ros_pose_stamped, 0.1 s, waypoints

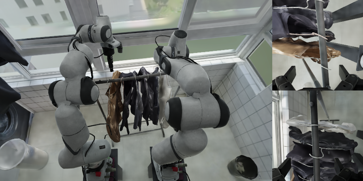R 570 -280 1401, 17 1 -99, -98 -12 -17, 88. L 573 115 1405, -38 -5 -92, -92 -10 38, 88. Camera -142 -19 2300, 50 -3 -86, -6 -100 0
right_pose: {position: {x: 0.5697, y: -0.2798, z: 1.4012}, orientation: {x: -0.746, y: 0.661, z: -0.058, w: 0.060}}
right_gripper: {position: 0.0884}
left_pose: {position: {x: 0.5732, y: 0.1154, z: 1.4046}, orientation: {x: 0.730, y: -0.655, z: -0.129, w: 0.148}}
left_gripper: {position: 0.0884}

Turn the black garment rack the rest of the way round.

finished: true
